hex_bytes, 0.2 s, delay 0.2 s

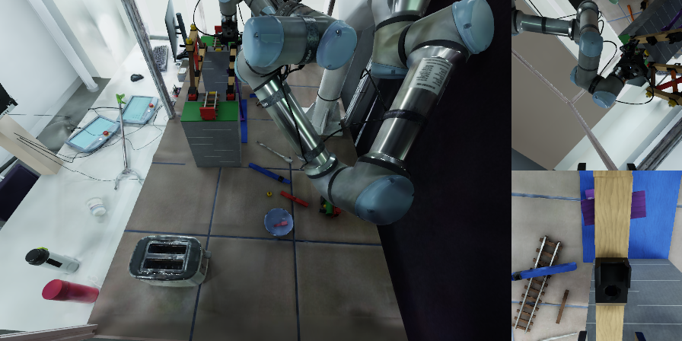R -120 602 1224, -1 94 35, -100 0 -2, 44. L 40 237 696, -35 12 93, -63 70 -33, 38. Camera 1019, 1 82 57, 100 -1 0

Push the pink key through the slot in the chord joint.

8008008008008008007FD7B8AF383F6A679E4678FF
